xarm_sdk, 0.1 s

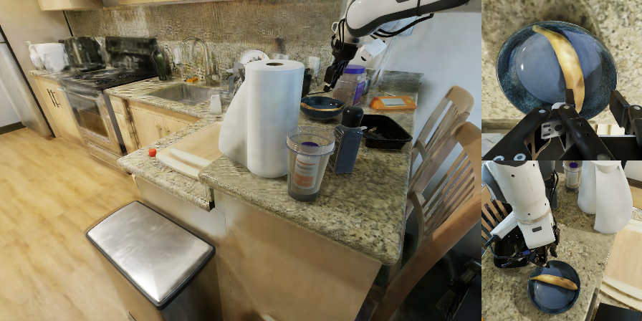R 775 -213 141, 28 -6 -96, -20 97 -12, 43. Camera 261 574 377, 69 -49 -53, -59 -80 -2
arm.set_servo_cartesian([774.9, -212.7, 140.7, -172.6, 14.9, -166.3])
arm.set_gripper_position(407)

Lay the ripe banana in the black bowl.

arm.set_servo_cartesian([761.5, -209.1, 139.6, -172.9, 14.8, -166.1])
arm.set_gripper_position(406)
